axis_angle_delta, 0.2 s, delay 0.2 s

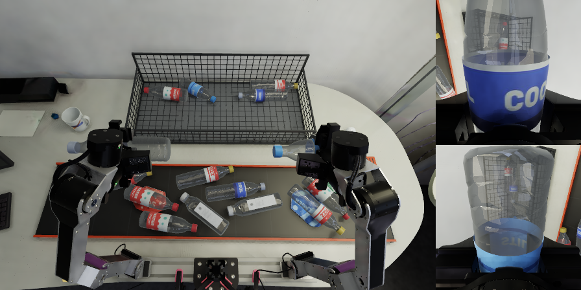R 295 -248 476, 78 1 -62, -62 -2 -78, 40. L 296 222 475, 79 -1 -62, 62 0 79, 49. Camera 2 2 1048, 45 0 -90, 1 -100 1

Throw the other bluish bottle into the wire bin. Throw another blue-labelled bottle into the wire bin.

right position: 9.2 0.0 3.3; rotation: 0.01 -1.00 -0.08 9.3; gripper: 6.4
left position: 9.1 0.1 3.2; rotation: -0.02 -1.00 0.06 9.4; gripper: 6.7
